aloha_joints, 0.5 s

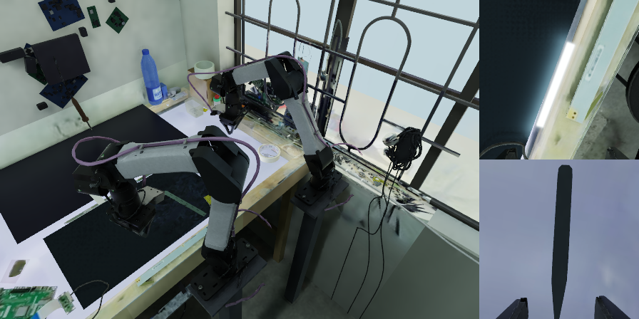R joints 2 125 95 -58 0 -14, 425 -205 57, 5 0 -100, 27 -96 1, 31. L joints 34 81 64 -73 0 104, 189 351 157, -1 0 -100, -94 -34 1, 39. Camera -330 493 856, 52 -51 -69, -70 -72 0
[0.595, 1.420, 1.123, -1.281, -0.006, 1.819, 0.44, 0.032, 2.183, 1.664, -1.005, 0.001, -0.236, 0.35]

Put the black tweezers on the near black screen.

[0.595, 1.420, 1.123, -1.281, -0.006, 1.819, 0.44, 0.030, 2.264, 1.642, -0.953, -0.002, -0.186, 0.34]
